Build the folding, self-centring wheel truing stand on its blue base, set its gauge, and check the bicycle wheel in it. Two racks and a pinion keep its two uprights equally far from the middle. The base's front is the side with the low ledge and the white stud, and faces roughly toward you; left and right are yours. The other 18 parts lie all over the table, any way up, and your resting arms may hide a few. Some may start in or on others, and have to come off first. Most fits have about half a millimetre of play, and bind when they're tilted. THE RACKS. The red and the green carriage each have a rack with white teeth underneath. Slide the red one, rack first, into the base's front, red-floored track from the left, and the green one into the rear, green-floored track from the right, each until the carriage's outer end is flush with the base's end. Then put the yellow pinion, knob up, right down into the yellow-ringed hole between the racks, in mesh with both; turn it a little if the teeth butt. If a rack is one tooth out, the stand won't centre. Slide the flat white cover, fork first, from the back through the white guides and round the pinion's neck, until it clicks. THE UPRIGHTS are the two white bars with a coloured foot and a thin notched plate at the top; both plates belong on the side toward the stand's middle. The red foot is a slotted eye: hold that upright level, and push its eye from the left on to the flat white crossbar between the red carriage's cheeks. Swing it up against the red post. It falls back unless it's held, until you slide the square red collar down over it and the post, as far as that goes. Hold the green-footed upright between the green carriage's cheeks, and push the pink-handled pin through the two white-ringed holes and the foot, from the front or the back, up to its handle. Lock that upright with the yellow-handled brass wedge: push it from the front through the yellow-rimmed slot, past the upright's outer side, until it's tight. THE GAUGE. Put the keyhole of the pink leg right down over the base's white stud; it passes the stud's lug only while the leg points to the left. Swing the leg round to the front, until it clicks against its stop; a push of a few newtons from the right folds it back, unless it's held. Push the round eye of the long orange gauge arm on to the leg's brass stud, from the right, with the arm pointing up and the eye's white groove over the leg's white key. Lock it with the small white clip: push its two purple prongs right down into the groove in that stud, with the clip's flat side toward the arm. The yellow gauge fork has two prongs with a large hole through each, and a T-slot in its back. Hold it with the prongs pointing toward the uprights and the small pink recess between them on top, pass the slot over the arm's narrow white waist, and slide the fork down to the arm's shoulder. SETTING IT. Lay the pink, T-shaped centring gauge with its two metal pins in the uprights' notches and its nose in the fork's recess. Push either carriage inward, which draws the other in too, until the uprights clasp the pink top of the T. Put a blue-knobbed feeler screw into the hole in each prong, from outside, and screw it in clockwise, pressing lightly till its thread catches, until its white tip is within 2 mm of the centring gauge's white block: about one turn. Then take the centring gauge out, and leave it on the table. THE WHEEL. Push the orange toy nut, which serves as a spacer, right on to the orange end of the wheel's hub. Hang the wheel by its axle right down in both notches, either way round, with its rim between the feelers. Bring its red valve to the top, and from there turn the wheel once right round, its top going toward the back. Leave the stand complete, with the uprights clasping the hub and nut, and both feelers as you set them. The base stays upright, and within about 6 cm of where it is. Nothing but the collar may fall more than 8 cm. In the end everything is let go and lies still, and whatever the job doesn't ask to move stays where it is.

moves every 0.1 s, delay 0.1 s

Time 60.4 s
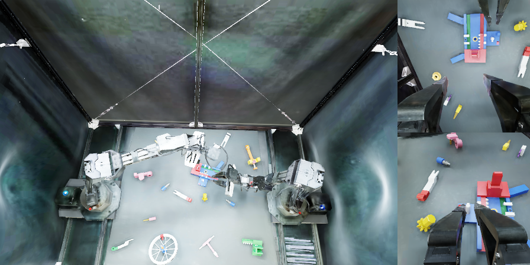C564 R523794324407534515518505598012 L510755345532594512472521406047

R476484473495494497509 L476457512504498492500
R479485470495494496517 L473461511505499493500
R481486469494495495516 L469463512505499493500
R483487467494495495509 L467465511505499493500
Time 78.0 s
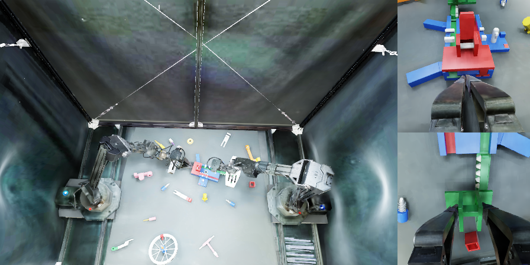C564 R554807330500600500531500595028 L504815346589537474471501404000

R495500502
R496500501
R497499501
hold
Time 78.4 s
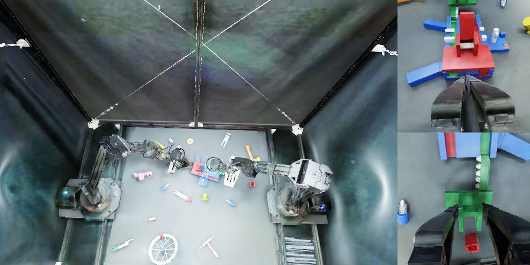C564 R553807330500600500530500595028 L504815346589537474471501404000

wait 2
R498500501
R496500501
R489499503
R483500505
R479500506
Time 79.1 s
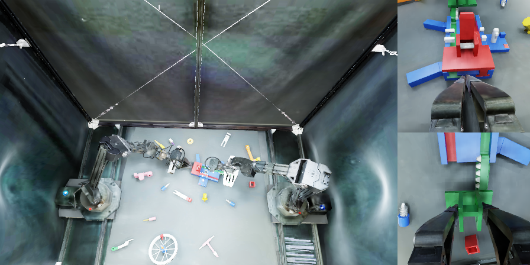C564 R550807331500600500530500595028 L504815346589537474471501404000

R477500507
R478500506
R478500506
R479500506
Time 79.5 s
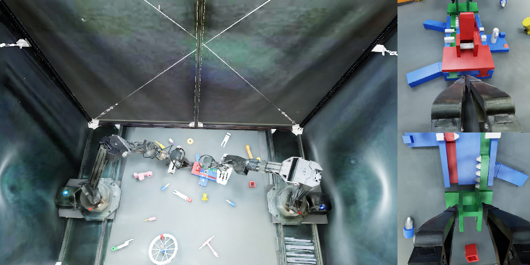C564 R542807334500600500530500595028 L504815346589537474471501404000

R481499505
R486499504
R488499503
R491500503
